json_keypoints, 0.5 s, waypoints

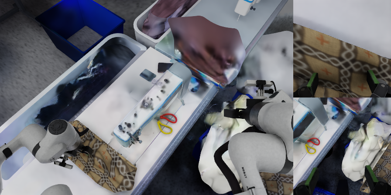R 351 -343 409, 51 1 -86, -3 -100 -2, 86. L 331 348 22, 0 1 -100, 27 96 1, 86. Camera -1 13 1161, 49 -1 -87, -3 -100 0
{"right": {"points": [290.5, -344.0, 512.5, 352.7, -290.6, 410.2, 349.8, -396.1, 407.8]}, "left": {"points": [331.4, 347.7, 141.8, 345.8, 399.2, 22.1, 316.8, 297.7, 21.5]}}

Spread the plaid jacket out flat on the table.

{"left": {"points": [304.6, 253.2, 127.5, 319.2, 303.7, 7.4, 290.1, 202.2, 7.6]}}
